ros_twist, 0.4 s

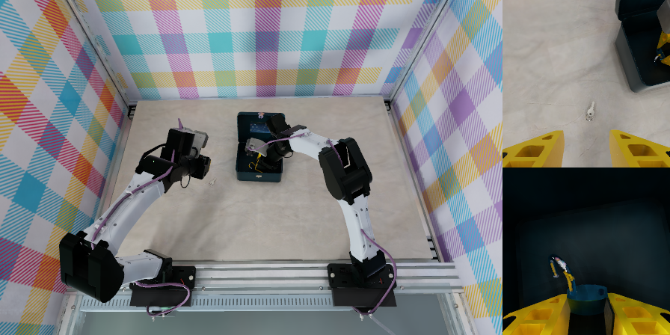R 402 1 30, 4 56 -83, 98 -18 -8, 24. L 315 190 197, 60 -17 -78, -30 -95 -2, 31. Camera -165 9 966, 51 2 -86, -1 -100 -3

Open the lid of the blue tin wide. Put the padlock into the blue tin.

right_twist: {linear: {x: 0.000, y: 0.000, z: -0.024}, angular: {x: 0.00, y: 0.00, z: 0.00}}
right_gripper: {position: 0.008}
left_twist: {linear: {x: -0.002, y: -0.001, z: 0.001}, angular: {x: 0.00, y: 0.00, z: 0.00}}
left_gripper: {position: 0.032}
